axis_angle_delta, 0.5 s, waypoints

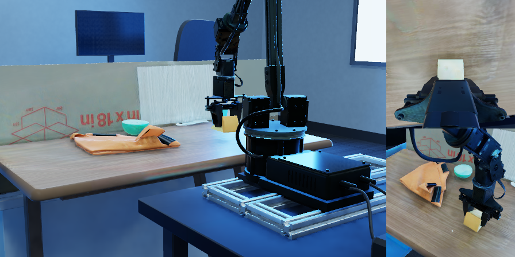R 265 -108 46, 1 0 -100, -10 -100 0, 35. Camera -547 520 218, 82 -55 -18, -56 -83 1

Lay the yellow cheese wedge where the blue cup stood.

position: 1.9 2.4 0.3; rotation: 0.00 0.00 1.00 34.6; gripper: 2.9
